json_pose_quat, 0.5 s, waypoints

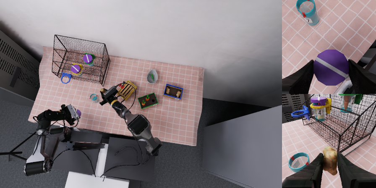R 309 88 122, 59 73 -35, 78 -63 1, 24. L 131 235 119, 28 -32 -91, -77 -64 -1, 59. Camera -6 -209 1212, 29 4 -96, 14 -99 1
{"right": {"position": [0.309, 0.088, 0.122], "rotation": [0.242, -0.740, -0.359, -0.515], "gripper": 0.024}, "left": {"position": [0.131, 0.235, 0.119], "rotation": [0.089, 0.884, -0.414, 0.199], "gripper": 0.059}}

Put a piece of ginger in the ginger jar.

{"right": {"position": [0.263, 0.111, 0.126], "rotation": [0.293, -0.693, -0.377, -0.541], "gripper": 0.018}, "left": {"gripper": 0.018}}
